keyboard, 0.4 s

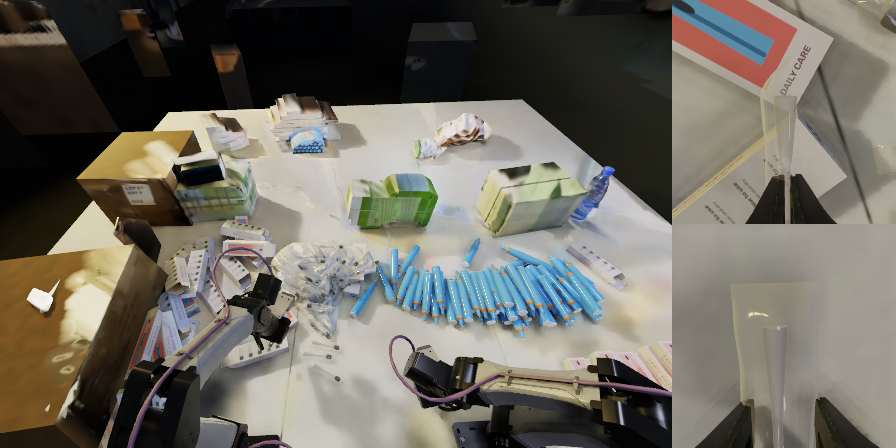R 224 866 227, -6 97 25, 97 0 24, 26. L -188 798 360, 7 97 25, 93 3 -37, 2. Camera 882, -2 71 70, 100 2 0

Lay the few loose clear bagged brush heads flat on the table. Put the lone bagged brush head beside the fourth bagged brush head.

R> x1 L> d24 r1 s20 i2 e17 j2 x2
